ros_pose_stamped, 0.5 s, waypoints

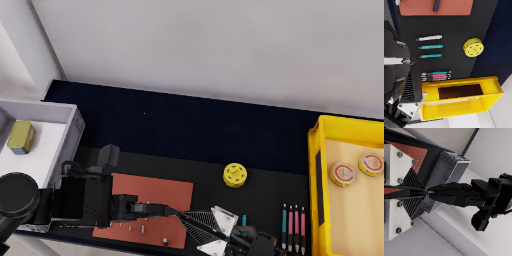R 438 41 194, 33 94 -11, 80 -21 57, 12. L 436 79 213, 28 -71 -64, -7 -68 73, 9. Camera 167 -16 1001, 54 9 -83, 16 -99 0
right_pose: {position: {x: 0.4379, y: 0.0410, z: 0.1943}, orientation: {x: -0.451, y: -0.595, z: -0.633, w: 0.206}}
right_gripper: {position: 0.0119}
left_pose: {position: {x: 0.4355, y: 0.0793, z: 0.2128}, orientation: {x: 0.906, y: 0.025, z: 0.143, w: 0.398}}
left_gripper: {position: 0.0091}

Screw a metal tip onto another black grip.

right_pose: {position: {x: 0.4379, y: 0.0409, z: 0.1962}, orientation: {x: -0.447, y: -0.595, z: -0.635, w: 0.208}}
right_gripper: {position: 0.0000}
left_pose: {position: {x: 0.4337, y: 0.0799, z: 0.2157}, orientation: {x: 0.857, y: -0.298, z: 0.275, w: 0.318}}
left_gripper: {position: 0.0000}
